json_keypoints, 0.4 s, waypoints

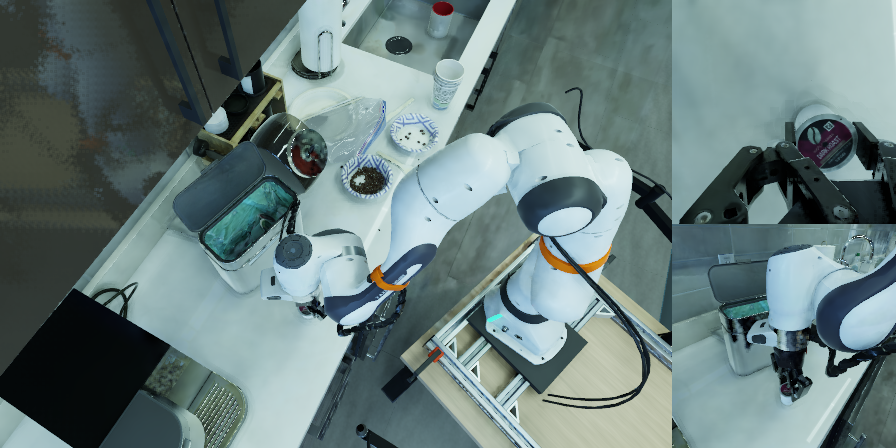R 332 423 38, -2 -2 -100, -99 -14 2, 50. Camera 49 576 1105, 35 -30 -89, -65 -76 0
{"arm": {"points": [333.8, 425.3, 157.8, 366.6, 428.3, 37.1, 296.8, 418.5, 38.5]}}

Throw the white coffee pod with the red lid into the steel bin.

{"arm": {"points": [334.4, 425.2, 154.2, 364.0, 429.6, 34.1, 304.1, 421.2, 34.3]}}
